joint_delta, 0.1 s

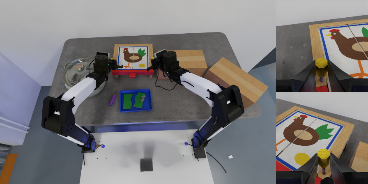R joints 28 93 64 6 0 0, 451 -72 205, 80 42 -44, 46 -89 -1, 17. L joints -19 89 59 5 -7 -2, 461 173 198, 87 -16 -46, -18 -98 -1, 16. Camera -117 22 862, 47 0 -88, -3 -100 -2

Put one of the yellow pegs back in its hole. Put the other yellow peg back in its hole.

R499507496524506496483 L502501498529497497484
